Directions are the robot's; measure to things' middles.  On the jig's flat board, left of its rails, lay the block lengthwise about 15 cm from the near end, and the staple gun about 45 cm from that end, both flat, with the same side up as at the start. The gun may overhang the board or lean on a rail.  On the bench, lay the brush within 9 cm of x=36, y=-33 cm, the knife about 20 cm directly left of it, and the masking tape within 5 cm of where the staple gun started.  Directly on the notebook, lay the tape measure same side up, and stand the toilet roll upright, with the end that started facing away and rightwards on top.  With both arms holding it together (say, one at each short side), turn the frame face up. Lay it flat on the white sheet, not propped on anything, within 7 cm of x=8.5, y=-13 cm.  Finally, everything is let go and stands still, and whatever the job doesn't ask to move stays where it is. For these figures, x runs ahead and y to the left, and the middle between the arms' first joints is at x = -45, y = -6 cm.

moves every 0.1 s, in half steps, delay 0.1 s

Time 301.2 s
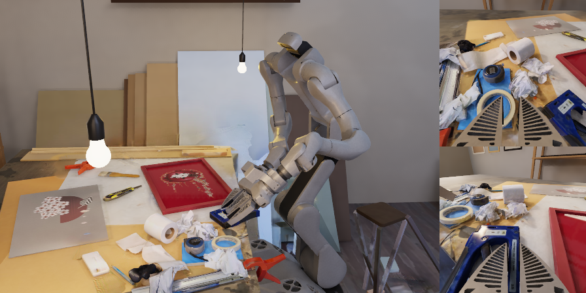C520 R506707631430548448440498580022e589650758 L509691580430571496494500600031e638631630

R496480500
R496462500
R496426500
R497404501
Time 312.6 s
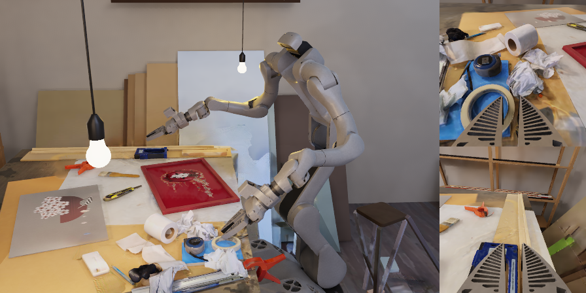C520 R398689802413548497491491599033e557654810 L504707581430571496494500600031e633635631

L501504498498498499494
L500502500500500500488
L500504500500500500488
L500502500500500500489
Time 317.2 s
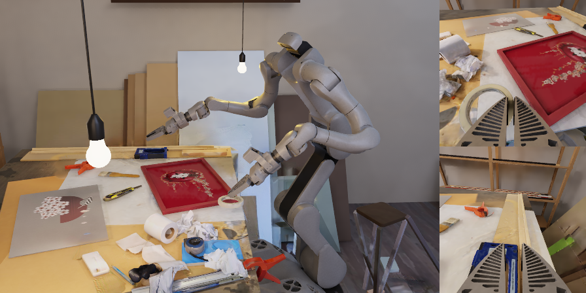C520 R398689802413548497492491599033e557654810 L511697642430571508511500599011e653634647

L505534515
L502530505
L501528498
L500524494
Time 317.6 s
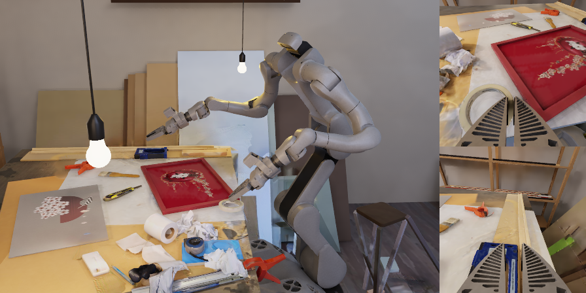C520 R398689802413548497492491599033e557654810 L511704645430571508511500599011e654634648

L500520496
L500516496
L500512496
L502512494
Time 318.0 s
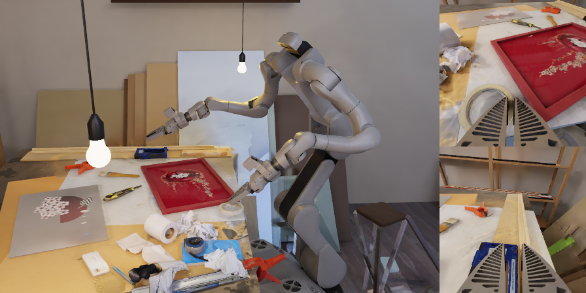C520 R398689802413548497492491599033e557654810 L511707645430571508511500599011e654635649

L501514496
L501514496
L500512496
L500508496500500500523
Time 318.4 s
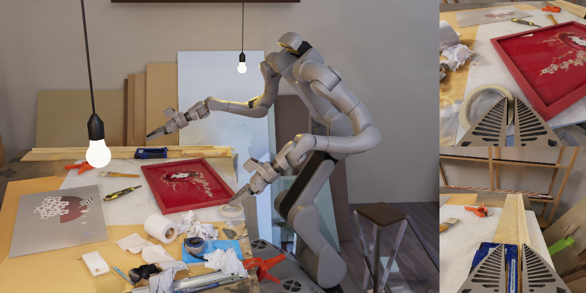C520 R398689802413548497492491599033e557654810 L512709645430571508511500599011e654635649

L500506496500500500523
L499502497500500500515
hold
hold
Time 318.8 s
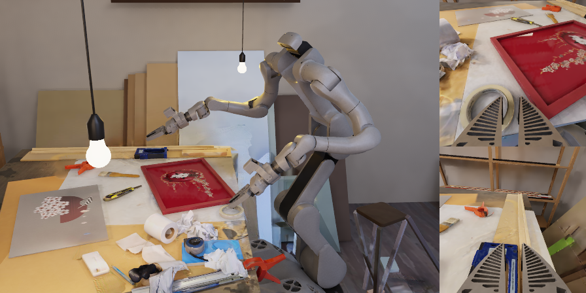C520 R398689802413548497492491599033e557654810 L512710645430571508511500599032e654635649

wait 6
L500482500
L500462500
L484434490494504500500
L471418481489508500500
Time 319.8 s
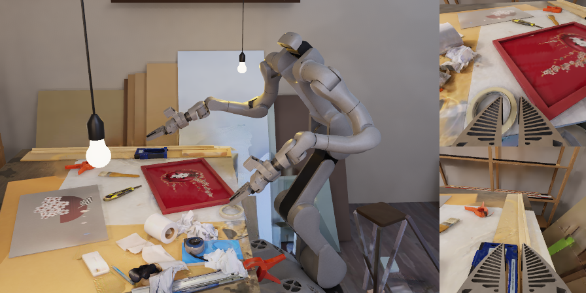C520 R398689802413548497492491599033e557654810 L512705643431572507511501599032e653634647

L456434469485510501540
L450460462480512501540
L451472461481512499540
L451478454479512499537e448472432
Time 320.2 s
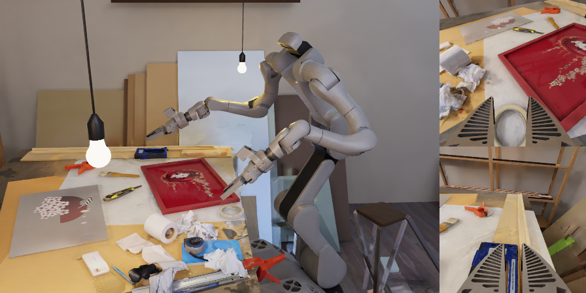C520 R398689802413548497492491599033e557654810 L503694637431572504518512598073e645633637

L446480450477512500526e448466432
L447482453478512501510
L448480451481512499500
L448478449479512499500
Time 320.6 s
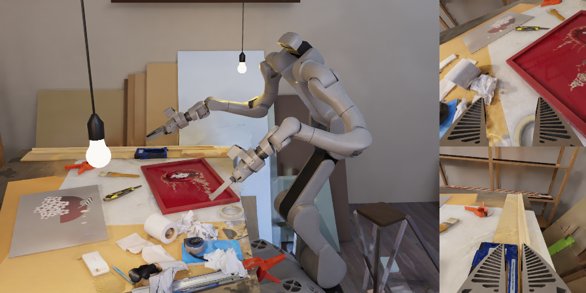C520 R398689802413548497492491599033e557654810 L494691627432573499526526593103e635628625

L448476449477512500500
L446478450478512501500
L445480448478512501500
L447480446478512501500
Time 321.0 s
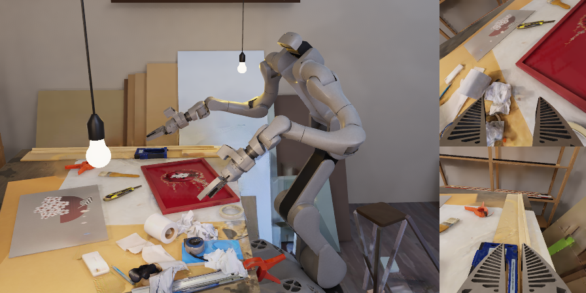C520 R398689802413548497492491599033e557654810 L484688618432573494534538586103e625621617

L447484446478512496500
L443488445479512494500e436450466
L441482440480512497500
L442484438481512495500
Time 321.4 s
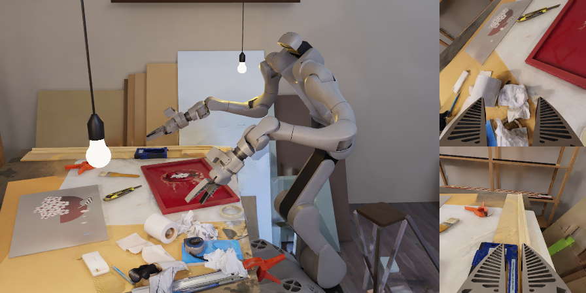C520 R398689802413548497492491599033e557654810 L474688608434575490543548576103e613613611

L442492443481512493500
L443486445483510494500
L459482461488506498500
L465486472492504499500
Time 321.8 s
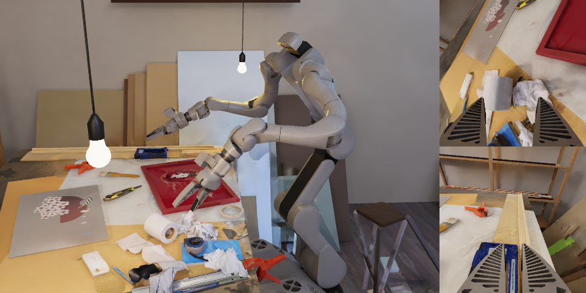C520 R398689802413548497492491599033e557654810 L464688597438577485552555566103e601608608

L472500479491506497500
L473500480492506497500
L475496482494504498500
L481500487495502496500
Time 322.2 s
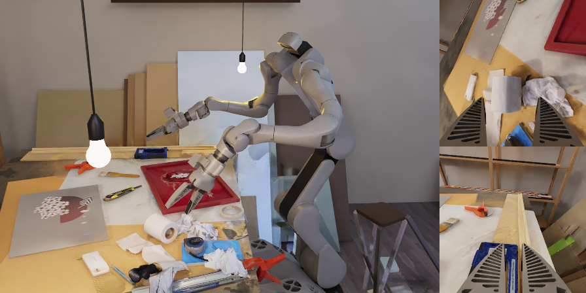C520 R398689802413548497492491599033e557654810 L460689593439578484555556562103e596607607

L484500490
L486498493498502499500
L491502495496504499500
L493502495
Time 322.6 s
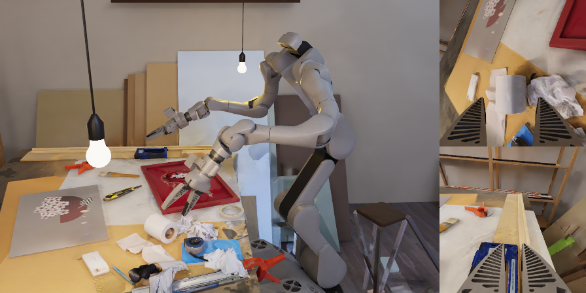C520 R398689802413548497492491599033e557654810 L457689591440578482557557559103e592607607

L491502495499502497500
L491504495497502497500
L492500497
L497500501
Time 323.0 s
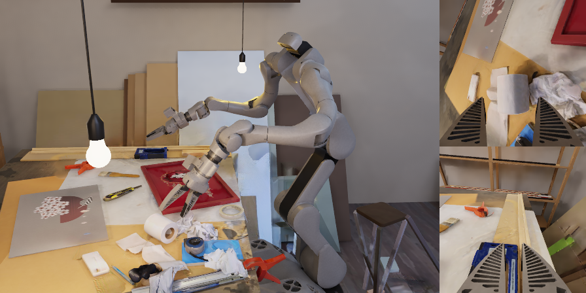C520 R398689802413548497492491599033e557654810 L456689589441579481558557557103e589607608

L499504504
L500504504
L501504503
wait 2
L492510499504496489500
L482516498506492477500
L466502494507488475500
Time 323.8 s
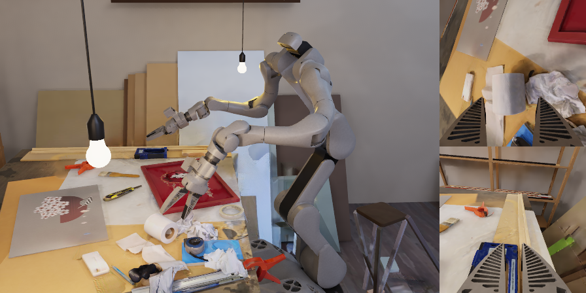C520 R398689802413548497492491599033e557654810 L457694590447583482562552559103e584606609

L460494494509488476500
L460498494509488476500
L457502495506488477500
L460512498505492487500
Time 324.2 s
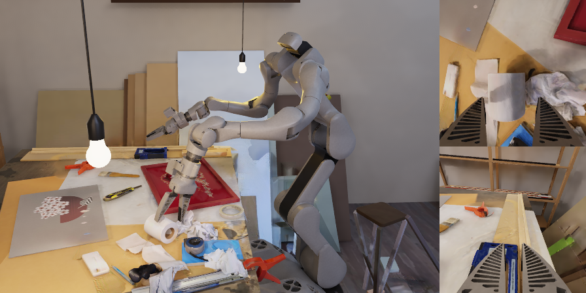C520 R398689802413548497492491599033e557654810 L453698588467593483565535567103e563601615

L463520501504498495500
L479526499e460484528
L486518503
L489504500499500502495
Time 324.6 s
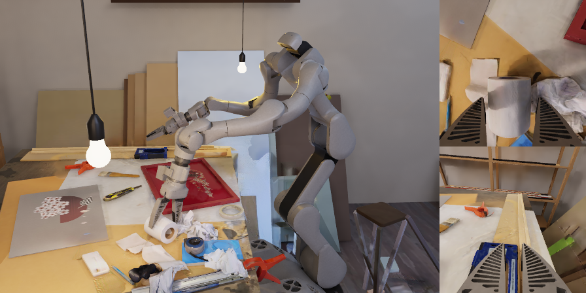C520 R398689802413548497492491599033e557654810 L448703587473595484566530569103e550597622

L495500502501500503495
L497500503502500501495
L497500503502498501495
L496498505502498501495
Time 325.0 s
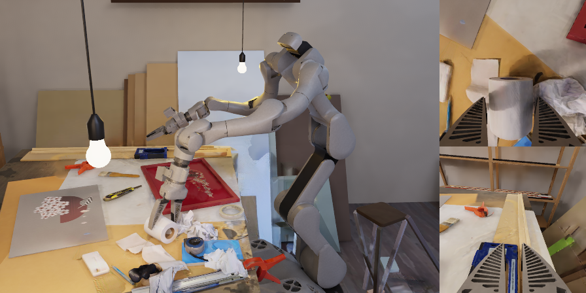C520 R398689802413548497492491599033e557654810 L447703587472595484566531569097e549597623

L497498503500500500495
L497500503500500500495
L499500502500500500495
L500500500500500500495
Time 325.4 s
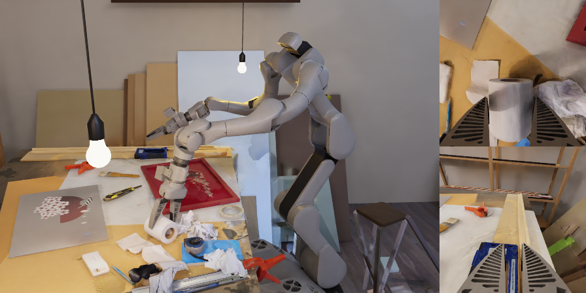C520 R398689802413548497492491599033e557654810 L447703587472595484566531569088e549597623

L501500498500500500495
L500500500500500500495
L500500500500500500495
L500500500500500500495
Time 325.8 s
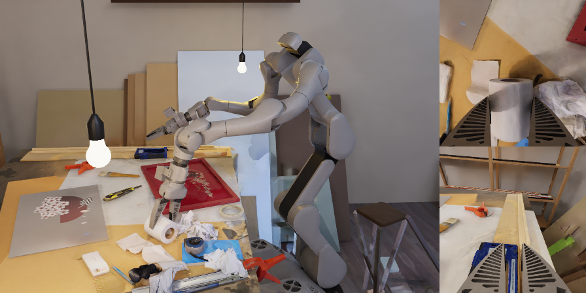C520 R398689802413548497492491599033e557654810 L447703587472595484566531569082e549597623

L500500500500500500495
L500500500500500500495
L500484500500500500508
L500470500
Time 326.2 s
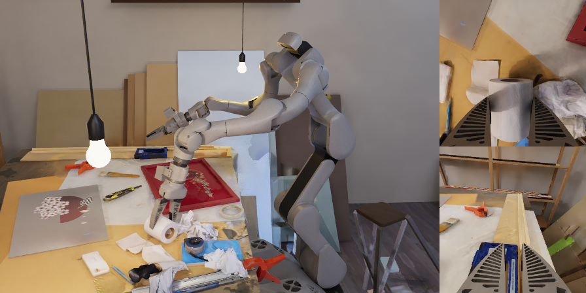C520 R398689802413548497492491599033e557654810 L447702587472595484566531569082e549596623

L501442498
L501422498
L498444493
L498478493e502482494
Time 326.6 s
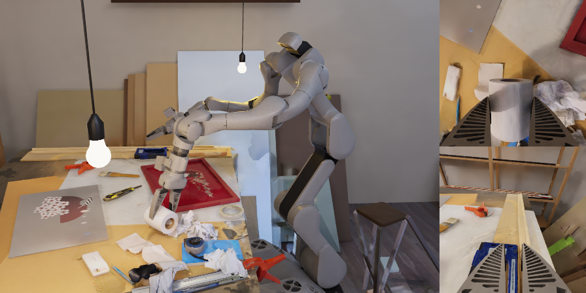C520 R398689802413548497492491599033e557654810 L447692588472595485566530569082e551593620

L502496494e501488498
L498492495
L497494497
hold
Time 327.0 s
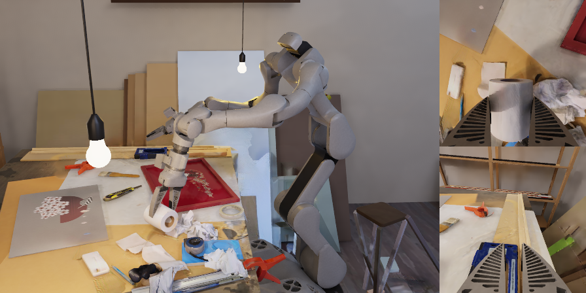C520 R398689802413548497492491599033e557654810 L447691587472595484566530569082e554592618

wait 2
L520492497503492514500
L543484494509484529500
L573494486510480529500
L582506485509480527500
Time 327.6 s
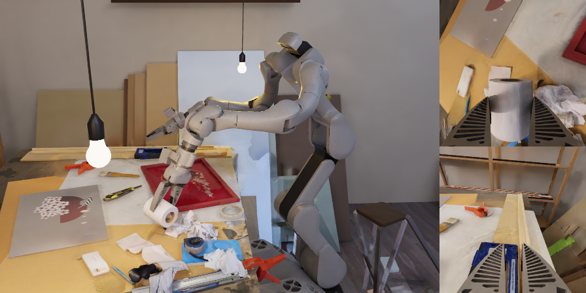C520 R398689802413548497492491599033e557654810 L449685587459590486555537575082e566596612

L581510489510482525500
L581516494510482525500
L580518496510482525500
L582524503511484523500
